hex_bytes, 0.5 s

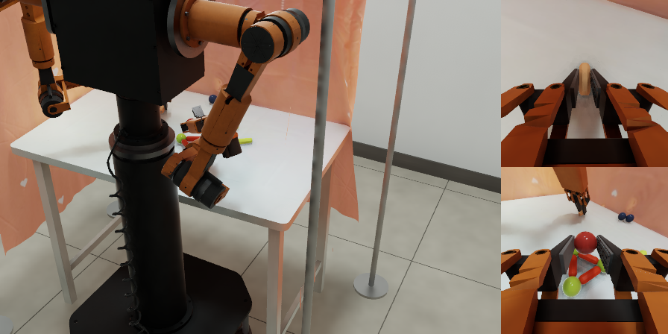R -185 967 1717, -35 46 82, 90 -8 43, 34. L -313 1035 1967, 2 84 54, 100 1 -5, 17. Camera 1056, 0 55 84, 100 0 0

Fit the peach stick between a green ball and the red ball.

8008008008008008009CB84E7F66EA800800800D67
